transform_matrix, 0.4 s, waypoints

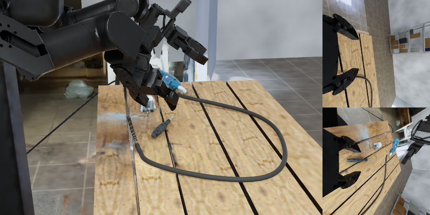R 282 -80 98, 36 58 -73, 86 -51 1, 75. L 481 239 131, 81 -10 -58, -14 -99 -2, 105. Camera 173 -1234 547, 9 93 -37, 99 -10 -1
right matrix: 0.370 0.858 0.357 0.282 0.631 -0.514 0.581 -0.080 0.682 0.011 -0.731 0.098; gripper: 0.075
left matrix: 0.572 -0.138 0.809 0.481 -0.099 -0.990 -0.100 0.239 0.815 -0.023 -0.580 0.131; gripper: 0.105

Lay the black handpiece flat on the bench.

right matrix: 0.358 0.876 0.323 0.274 0.651 -0.482 0.586 -0.074 0.670 0.001 -0.743 0.097
